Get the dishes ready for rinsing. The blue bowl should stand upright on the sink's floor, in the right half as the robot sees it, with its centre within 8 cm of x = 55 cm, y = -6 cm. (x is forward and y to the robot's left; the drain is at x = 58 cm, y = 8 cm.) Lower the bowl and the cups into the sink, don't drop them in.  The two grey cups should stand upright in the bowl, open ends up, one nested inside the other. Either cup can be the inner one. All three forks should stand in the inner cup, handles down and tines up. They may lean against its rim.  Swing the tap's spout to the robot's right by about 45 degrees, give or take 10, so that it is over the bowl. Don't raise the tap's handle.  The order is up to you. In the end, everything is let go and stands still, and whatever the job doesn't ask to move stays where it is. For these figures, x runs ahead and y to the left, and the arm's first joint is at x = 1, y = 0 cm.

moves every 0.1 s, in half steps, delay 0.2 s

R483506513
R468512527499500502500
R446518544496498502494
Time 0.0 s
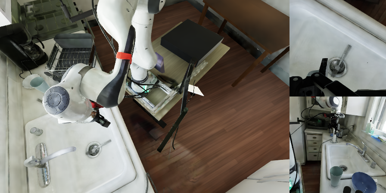C561 R439660309499597524583514446088e487567400

R427524559495496504494
R420524569494496506495
R419524573494496506496
R422522572491496507500
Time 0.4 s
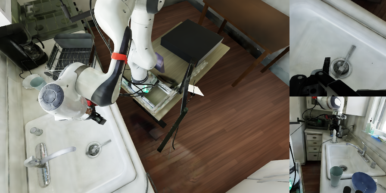C561 R431664314499597523583513446082e487567401

R424522573491494507500
R424522573493494508496
R424522573493494508500
R425522572493494508500
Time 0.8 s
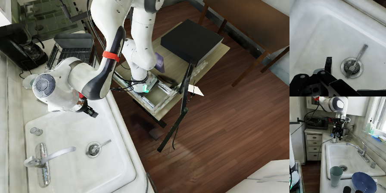C561 R419667324498598521583513446077e487567404

R425522572493494508496
R425522572493494508500
R425522572493494508500
R425526572494494506500
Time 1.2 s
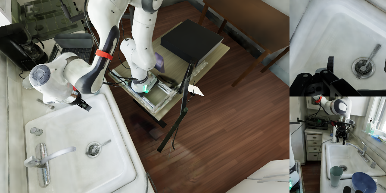C561 R408671333496598518583513446069e487567405

R426528570494494506500
R427530568494494506500
R426536565494494506492
R427542564496494507492
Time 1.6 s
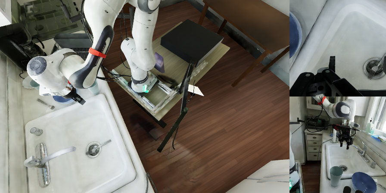C561 R397675342494599515584513447069e486567406

R425546563496494507493
R429552560496494507495
R430558559495494504495
R432560555495496504495
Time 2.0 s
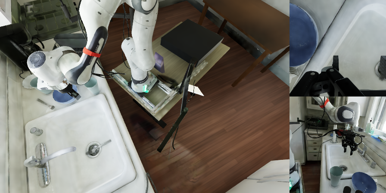C561 R388680350492599513584514447061e483567406

R450544540498496503500
R456544534498496503500
R462540529497494505500
R462538529497494505500
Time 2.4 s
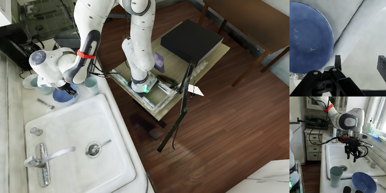C561 R379688358491599510584513447055e477567403

R466536529498496503500
R472532528
R475526522500496504500
R481518517
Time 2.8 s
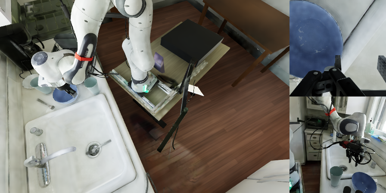C561 R375693361490599509584514448055e473567401

R485514514500496504495
R486514515498496503495
R485514517498496503495
R484516519
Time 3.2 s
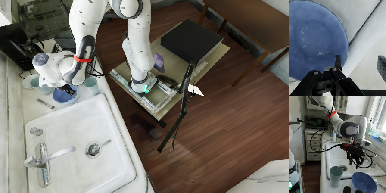C561 R373696362489599509584514448050e470568400

R485516517
R490512513
R492508509
R493504508
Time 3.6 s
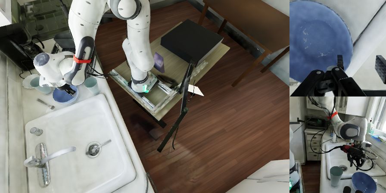C561 R372698363488599508584514448050e469568399

R493502508
R495500509
R495500509
R496500507
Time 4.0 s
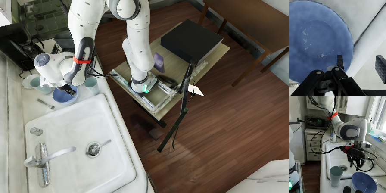C561 R371698363488599508585514449050e468568399

R499502506
hold
hold
hold
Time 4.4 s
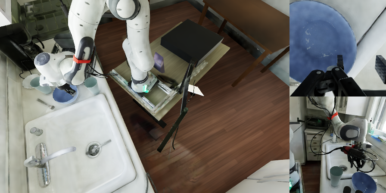C561 R371698364487599508585515449050e468568399

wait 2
R498512499
R496528500
R493548500500500500491
R492558502500500500491
R491550504501500498493
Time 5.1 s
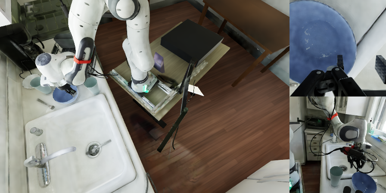C561 R371701364487599507585515449048e467569398

R491546504501500498495
R490540501501500498495
R488534500500500500495
R488530500
